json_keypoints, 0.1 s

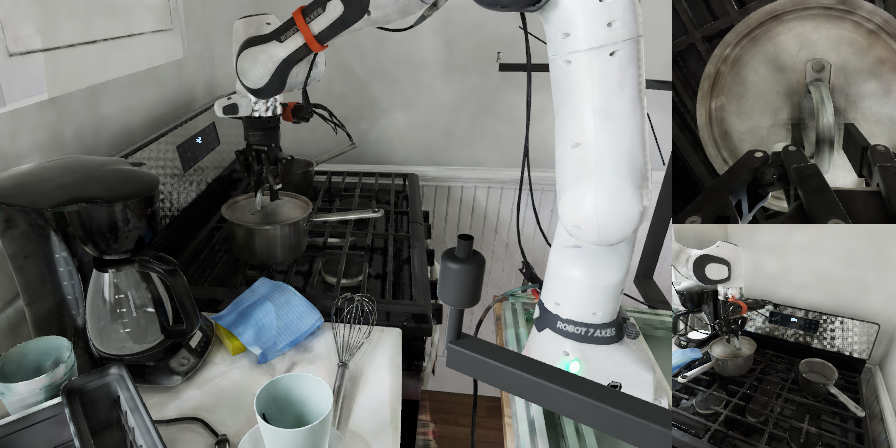R 588 -183 169, -1 1 -100, -96 29 1, 35. Camera 215 723 543, 22 -88 -42, -97 -24 0
{"arm": {"points": [589.4, -184.7, 289.2, 614.7, -191.5, 168.9, 561.9, -175.5, 169.5]}}

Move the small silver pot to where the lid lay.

{"arm": {"points": [584.7, -184.4, 290.2, 609.7, -191.1, 169.9, 557.4, -175.3, 170.6]}}
